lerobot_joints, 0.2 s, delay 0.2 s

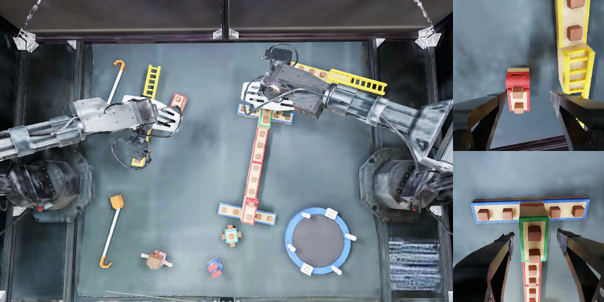R joints -30 15 9 0 67 71, 200 -112 75, 0 -3 -100, -19 -98 3, 44. L joints 27 2 34 14 45 127, 197 166 63, 24 -8 -97, 35 94 1, 49. Camera 0 -7 853, 11 1 -99, 0 -100 -1
{"right_j1.pos": -30.3, "right_j2.pos": 14.5, "right_j3.pos": 8.6, "right_j4.pos": -0.4, "right_j5.pos": 66.6, "right_j6.pos": 71.4, "right_grip.pos": 71, "left_j1.pos": 26.6, "left_j2.pos": 1.5, "left_j3.pos": 33.9, "left_j4.pos": 14.5, "left_j5.pos": 44.7, "left_j6.pos": 127.0, "left_grip.pos": 79}

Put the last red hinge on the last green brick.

{"right_j1.pos": -30.3, "right_j2.pos": 14.5, "right_j3.pos": 8.5, "right_j4.pos": -0.4, "right_j5.pos": 66.6, "right_j6.pos": 71.4, "right_grip.pos": 73, "left_j1.pos": 25.6, "left_j2.pos": 6.6, "left_j3.pos": 32.5, "left_j4.pos": 16.0, "left_j5.pos": 41.0, "left_j6.pos": 124.4, "left_grip.pos": 81}
